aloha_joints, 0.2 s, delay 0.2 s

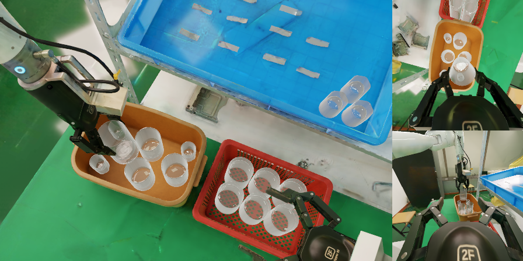R joints 62 -33 -29 69 -32 -84 -1, 347 -61 357, 15 98 -8, 99 -16 -4, 95. L joints -137 52 104 -38 60 96 -14, 427 249 215, -1 -34 -94, -98 -20 8, 66. Camera 248 -7 886, 36 13 -92, 35 -94 0
[-2.386, 0.907, 1.815, -0.671, 1.053, 1.678, -0.239, 0.69, 1.091, -0.572, -0.501, 1.208, -0.550, -1.462, -0.016, 1.00]

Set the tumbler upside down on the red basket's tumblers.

[-2.407, 0.855, 1.983, -0.585, 0.728, 1.730, -0.185, 0.26, 1.061, -0.565, -0.548, 1.179, -0.480, -1.480, -0.109, 1.00]
